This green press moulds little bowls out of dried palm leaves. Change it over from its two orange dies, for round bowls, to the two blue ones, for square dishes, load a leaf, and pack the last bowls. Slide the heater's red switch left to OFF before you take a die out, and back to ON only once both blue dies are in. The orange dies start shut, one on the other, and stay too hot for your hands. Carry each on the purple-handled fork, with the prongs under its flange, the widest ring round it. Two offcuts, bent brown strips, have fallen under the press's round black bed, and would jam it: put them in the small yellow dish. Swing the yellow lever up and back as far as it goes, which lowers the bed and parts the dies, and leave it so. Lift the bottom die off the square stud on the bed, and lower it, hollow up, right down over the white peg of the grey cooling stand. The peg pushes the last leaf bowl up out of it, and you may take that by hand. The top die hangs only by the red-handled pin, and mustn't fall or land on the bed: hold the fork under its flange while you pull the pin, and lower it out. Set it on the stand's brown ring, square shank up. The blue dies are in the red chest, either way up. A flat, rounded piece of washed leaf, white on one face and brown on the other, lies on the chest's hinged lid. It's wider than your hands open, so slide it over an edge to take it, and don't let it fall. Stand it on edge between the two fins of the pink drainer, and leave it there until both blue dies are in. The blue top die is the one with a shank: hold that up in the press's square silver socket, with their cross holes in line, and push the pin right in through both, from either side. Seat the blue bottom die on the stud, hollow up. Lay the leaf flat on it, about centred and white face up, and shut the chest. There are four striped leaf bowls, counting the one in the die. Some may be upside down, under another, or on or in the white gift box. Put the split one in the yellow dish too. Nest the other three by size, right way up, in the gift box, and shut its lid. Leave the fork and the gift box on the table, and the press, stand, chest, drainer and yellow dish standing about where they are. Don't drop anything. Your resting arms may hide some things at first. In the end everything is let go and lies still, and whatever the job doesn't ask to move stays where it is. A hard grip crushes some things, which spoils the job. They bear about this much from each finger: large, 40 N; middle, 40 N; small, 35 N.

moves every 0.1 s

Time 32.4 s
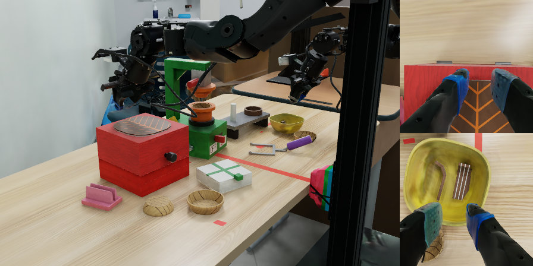C520 R566602577469593521561503579018e624544527 L449584505460584536567500574019e514534455

L499502501
hold
L501501502
L502501502
L502500502
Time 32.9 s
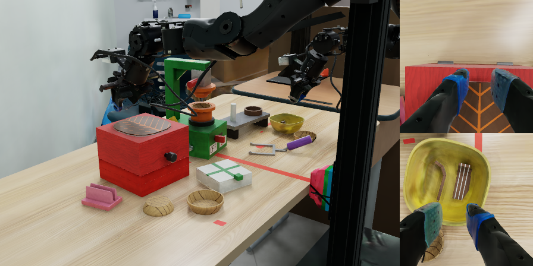C520 R566602577469593521561503579018e624544527 L448584505460585535567501575019e513532456

hold
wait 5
L500508500
L501517500
L502518498
L501513498
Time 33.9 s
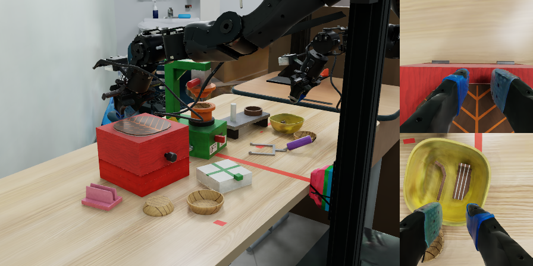C520 R566602577469593521561503579018e624544527 L449589505460585535567501574019e514532458

L499508499
L500510498
L503508493
L507508488499498498500
L510509487499498497500
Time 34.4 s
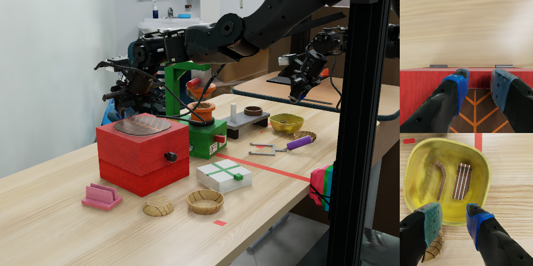C520 R566602577469593521561503579018e624544527 L450589506459583537568501574019e514534457

L510508486498498497500
L510509486498498498500
L510509486498499498500
L511510485498499497500
L511510485498499497500
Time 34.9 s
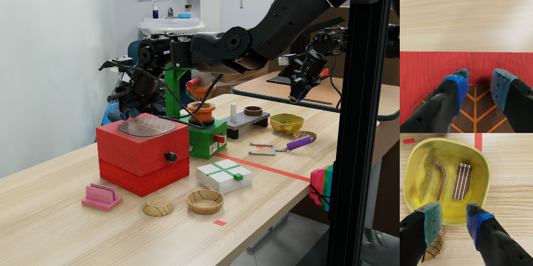C520 R566602577469593521561503579018e624544527 L453589503458583538567500574019e517539451

L512510485498499497500
L512510485497499497500
L512511485497499497500
L512511485497499497500
L512511484497498496500
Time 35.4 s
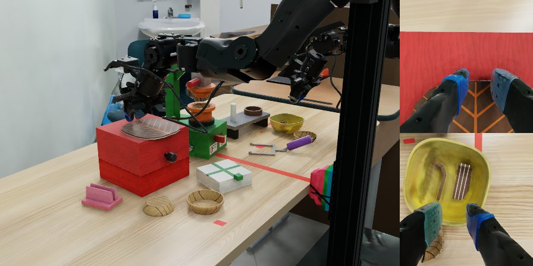C520 R566602577469593521561503579018e624544527 L456588500458582538567500574019e519542447

L512511485497498496500
L510512487497499497500
L508510488497499497500
L508508488497499496500
L507506489497499496500
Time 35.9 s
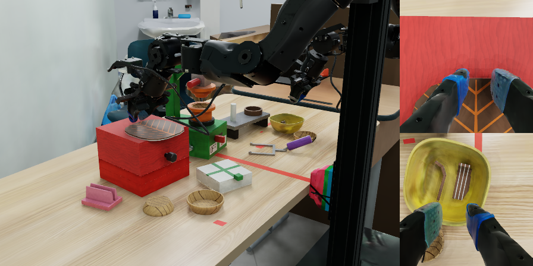C520 R566602577469593521561503579018e624544527 L458588498459583537567500574019e521543444

L506504490498499497500
L504504492498499498500
L503505494
L502505495
L501504495
L501504495
L501504495
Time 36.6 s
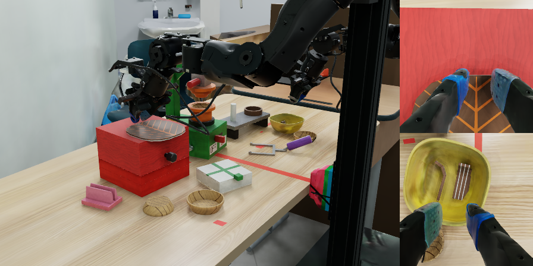C520 R566602577469593521561503579018e624544527 L459588497460584536567500574019e521544443

L501504495
L501504496
L501504496
L501503497
L501500497
L500497497
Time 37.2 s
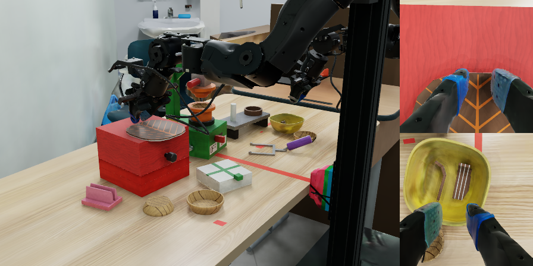C520 R566602577469593521561503579018e624544527 L459588496460584536567500574019e521544443

L498490500
L496482504
L506476497506498500511
L515473491512497500511
L520475485513497499506
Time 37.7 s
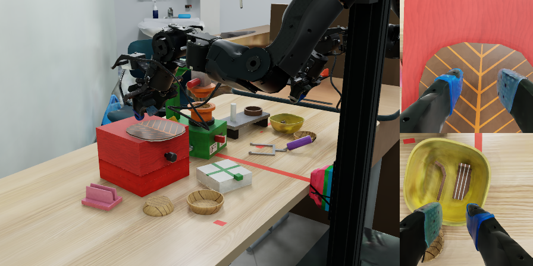C520 R566602577469593521561503579018e624544527 L465584489464586537563493577029e524545436

L513481493509499500500
L512478494510498501500
L517475491514497499500
L517476486514496499500
L517478486516496499500
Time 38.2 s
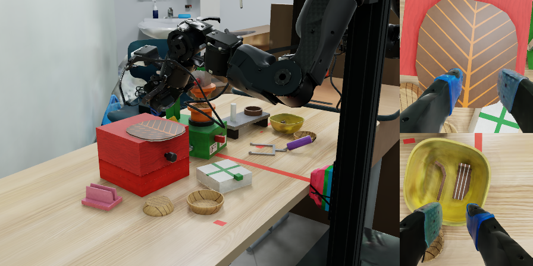C520 R566602577469593521561503579018e624544527 L475578481467581549557475578029e533548424

L518479487518495498500
L515483487519494497500
L512485489520493497500
L510489490520492496500
L508490490519492496500
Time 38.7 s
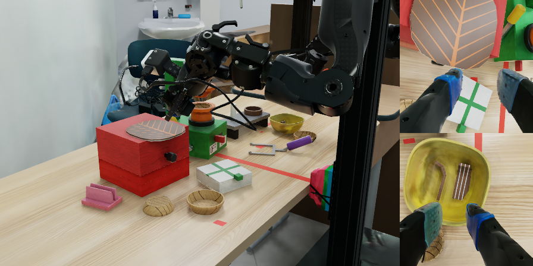C520 R566602577469593521561503579018e624544527 L484575473469567567543447573029e548550417

L506491491519492497500
L505492491519492497500
L504494491519492496500
L503496491519491495500
L501498492519491495500
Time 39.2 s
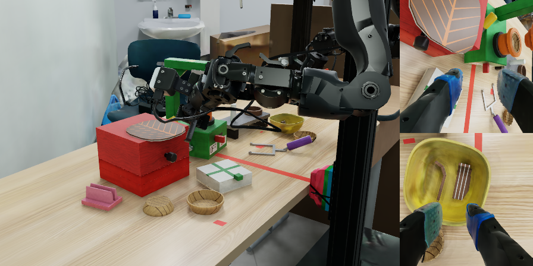C520 R566602577469593521561503579018e624544527 L490574469467548581528423557029e560550417

L500499493519491495500e515507520
L497500494519491496500e510509525
L495500497520491496500
L491502499519491496500
L490506501519491495500
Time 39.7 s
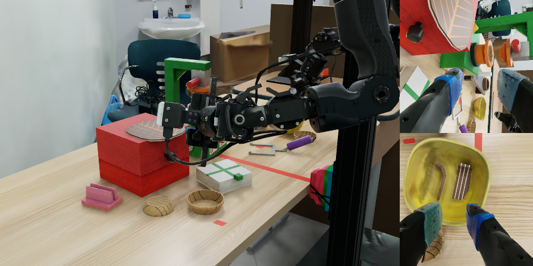C520 R566602577469593521561503579018e624544527 L491579466461527588512407534029e564553425

L486510504519491495500e487510534
L482511506518491496500
L484505506513493498500
L486503506509495499500
L485502506508495500500
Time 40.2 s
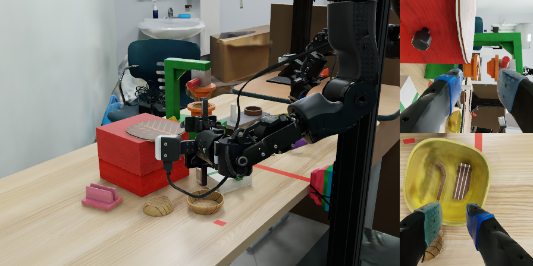C520 R566602577469593521561503579018e624544527 L487586467455513588501401515029e558555434

L485502506508495501500
L486501505506496501500
L487500504505496501500
L487498503505497501500
L487498503505497501500e486500512
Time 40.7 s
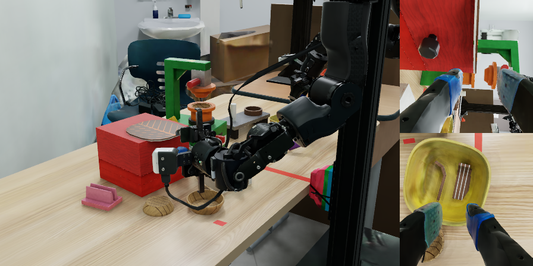C520 R566602577469593521561503579018e624544527 L485589469453508588498400508029e553556437

L487498504505496502500e486500512
L487497504505495502500
L491496503503497501500
L492494502501498502500
L492493502501498503500
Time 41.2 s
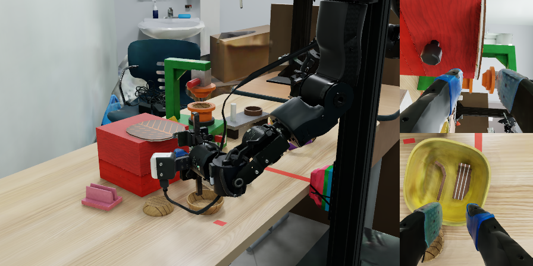C520 R566602577469593521561503579018e624544527 L484591470451506587497400504029e550556439

L492494502501498503500
L492493502501498503500
L494495501
L496497500
L498498500
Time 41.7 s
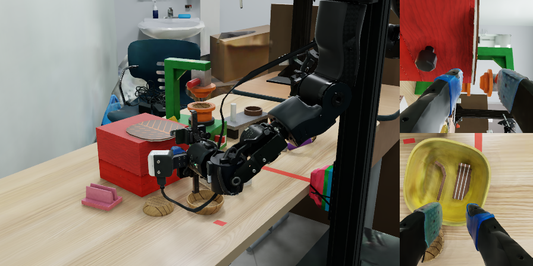C520 R566602577469593521561503579018e624544527 L482589470450504587498400504029e550555440

hold
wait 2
L496501509
L492502518
L491501520
L495502518
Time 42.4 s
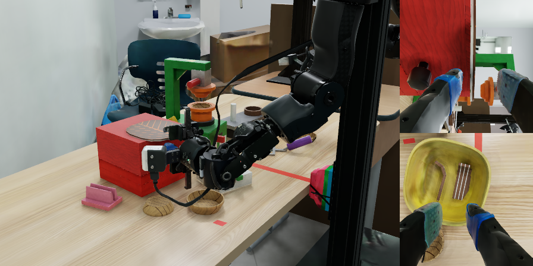C520 R566602577469593521561503579018e624544527 L478589475449504586500400504029e547555442

L497502513
L498502510500502499500
L500502506
L501502504e497499506
L501502502500500499470e498499506
